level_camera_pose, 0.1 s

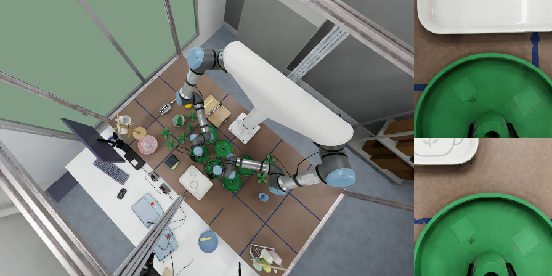R -75 1475 92, 0 100 0, -73 0 68, 45. L 87 1475 -68, 0 100 0, -73 0 68, 44. Camera 1503, 0 98 17, 100 0 0
R481869273500600500427500568045 L522869233500600500427500568044

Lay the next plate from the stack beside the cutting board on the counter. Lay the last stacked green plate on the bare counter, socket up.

R481869273500600500427500568010 L522869233500600500427500568010
